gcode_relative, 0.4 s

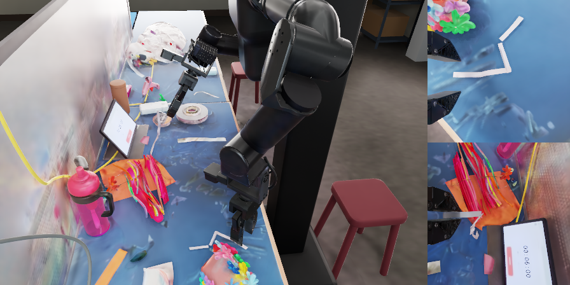R 274 -15 195, 50 22 -84, 1 -97 -25, 10. L 77 442 44, -1 0 -100, -69 -72 0, 47. Camera 228 1046 815, -9 -81 -58, -99 10 0

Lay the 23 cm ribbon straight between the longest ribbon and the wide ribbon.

T1 G91 G1 X-46.4 Y0.7 Z-20.8 A-2.8 B8.4 C-0.2 S4.4
T2 G91 G1 X0.0 Y2.5 Z-7.7 A0.0 B0.0 C0.4 S32.3
